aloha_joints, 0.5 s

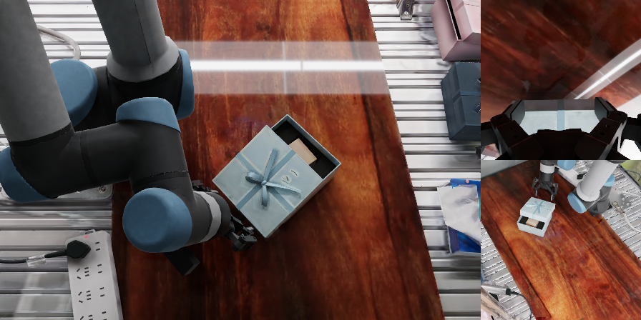R joints -256 -105 151 -124 -69 59, 267 -154 67, 29 28 -92, -68 73 0, 85. Camera 285 -351 818, 0 37 -93, 100 0 0
[-4.462, -1.832, 2.627, -2.159, -1.212, 1.032, 1.00]

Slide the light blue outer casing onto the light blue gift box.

[-4.392, -1.745, 2.658, -2.313, -1.232, 1.111, 1.00]
